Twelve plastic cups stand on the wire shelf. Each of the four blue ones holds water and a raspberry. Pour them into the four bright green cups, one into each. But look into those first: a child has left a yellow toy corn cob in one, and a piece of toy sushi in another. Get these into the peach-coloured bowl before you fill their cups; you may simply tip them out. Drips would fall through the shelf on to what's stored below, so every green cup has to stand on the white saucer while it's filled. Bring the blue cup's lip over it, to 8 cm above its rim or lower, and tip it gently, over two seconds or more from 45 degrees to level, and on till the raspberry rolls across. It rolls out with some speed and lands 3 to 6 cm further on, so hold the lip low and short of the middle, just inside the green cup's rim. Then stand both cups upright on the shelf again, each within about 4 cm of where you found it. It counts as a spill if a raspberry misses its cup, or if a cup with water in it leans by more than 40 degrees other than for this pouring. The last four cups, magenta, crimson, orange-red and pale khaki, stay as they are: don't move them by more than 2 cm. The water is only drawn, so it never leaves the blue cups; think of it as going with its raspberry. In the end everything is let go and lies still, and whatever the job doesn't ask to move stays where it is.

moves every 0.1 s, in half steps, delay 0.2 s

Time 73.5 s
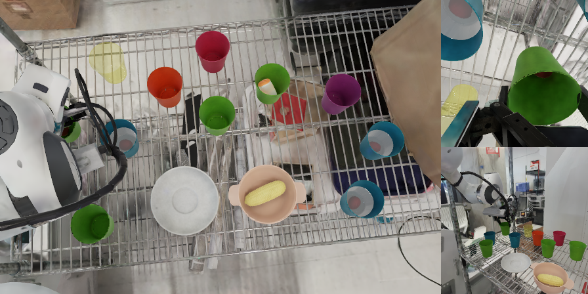C575 R421686309484593532409498459074e476584187

R494510513504498495490
R494506513
R494502513
R494502513
R496502512
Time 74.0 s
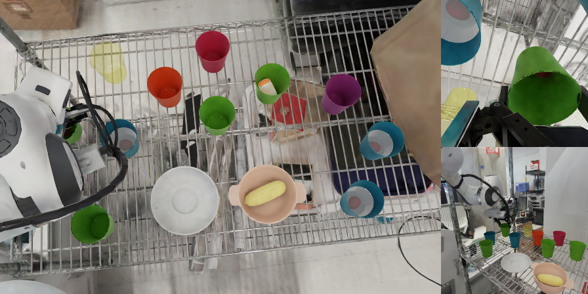C575 R421688310484593532409499459074e475586187

R495504509
R498504506
R499504502
hold
hold
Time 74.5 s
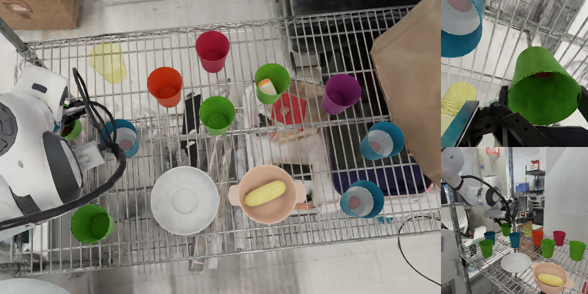C575 R420688311485593534410501457074e475588188

R501498496
R501498496
R501498496
R501498496
hold
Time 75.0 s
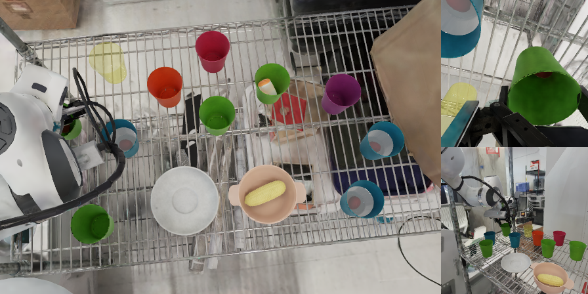C575 R420688311485593534409501458074e475589188

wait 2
R500516500
R497534503
R496544505
R495548506
R495538509
R494526511
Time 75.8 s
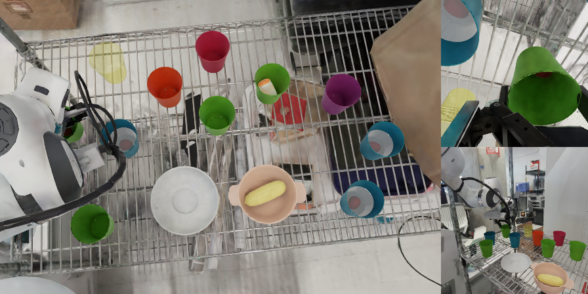C575 R420691311486593533409501458074e475591188

R496512512
R496504512
R496502512
R497502510
R498504509502500501515
